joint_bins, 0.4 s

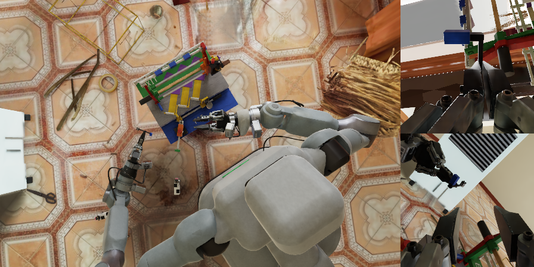R joints -81 44 4 133 -18 12 -12, 308 51 502, 48 88 -1, 60 -31 73, 35. L joints 38 -5 45 -96 51 -14 -63, 400 247 452, 56 -82 9, 21 4 -98, 4. Camera 223 91 1533, 4 -3 -100, -56 -83 0

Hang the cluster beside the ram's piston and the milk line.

128 128 128 128 128 128 128 85 109 126 115 129 177 116 130 0
